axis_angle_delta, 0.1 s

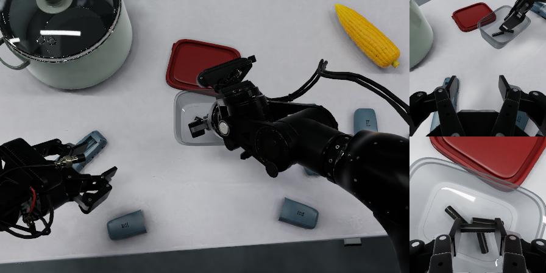R 456 -5 35, 34 14 -93, 37 -93 0, 42. L 343 206 121, 55 -45 -70, -63 -77 0, 67. Camera 147 11 877, 30 1 -95, 2 -100 -1

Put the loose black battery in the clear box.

right position: 0.0 0.0 0.0; gripper: 3.4
left position: 0.0 0.0 0.0; rotation: 0.30 0.95 0.07 0.1; gripper: 6.8
